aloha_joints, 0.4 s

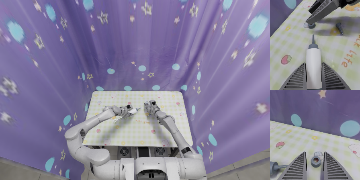R joints -75 -20 -22 -110 33 -53 -16, 656 -62 58, 79 27 -56, 32 -95 0, 50. L joints 29 59 74 -113 -45 48 -13, 574 101 30, 42 -38 -82, -86 -45 -23, 45. Camera -117 48 1255, 62 1 -78, -2 -100 -3
[0.498, 1.036, 1.295, -1.973, -0.785, 0.843, -0.218, 0.37, -1.303, -0.342, -0.391, -1.928, 0.574, -0.934, -0.279, 0.42]

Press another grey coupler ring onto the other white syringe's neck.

[0.501, 1.033, 1.299, -1.966, -0.782, 0.840, -0.221, 0.34, -1.303, -0.342, -0.390, -1.928, 0.574, -0.934, -0.279, 0.43]
